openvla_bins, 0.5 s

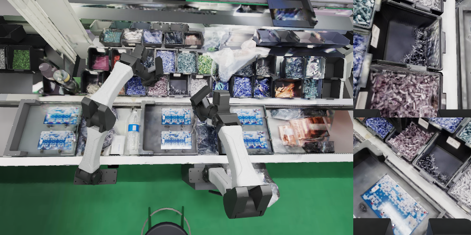R 93 -26 766, -54 -27 80, 72 -65 26, 9. L -134 -184 869, 51 18 84, 10 96 -27, 16. Camera 956, 6 -31 -95

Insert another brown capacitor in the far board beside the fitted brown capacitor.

128 128 128 128 128 128 35 127 129 129 128 129 128 56
